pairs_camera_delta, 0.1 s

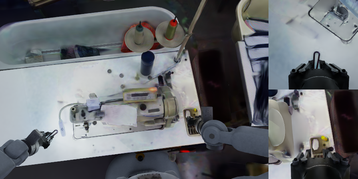R 291 139 1099, -1 -7 100, 100 -2 1, 34. L -427 234 1131, 12 -4 99, 75 66 -6, 18. Camera 1170, 0 -27 -96

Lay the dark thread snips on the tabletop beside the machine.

R: position x=+0 y=+0 z=+0 rotation rx=+0.0 ry=+0.0 rz=+0.1 grip=-1 | L: position x=-3 y=+1 z=+1 rotation rx=-0.1 ry=-0.3 rz=+0.1 grip=-18
